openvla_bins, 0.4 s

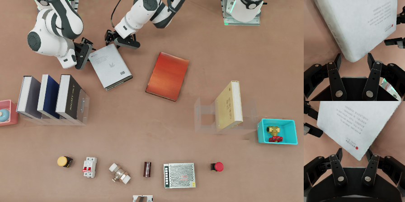R -313 -241 1148, 36 -5 93, -45 86 23, 59. L -206 -295 1163, -58 30 76, -81 -9 -58, 60. Camera 1045, 0 -31 -95

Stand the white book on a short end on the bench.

135 123 127 128 128 128 172 121 131 124 128 128 128 173
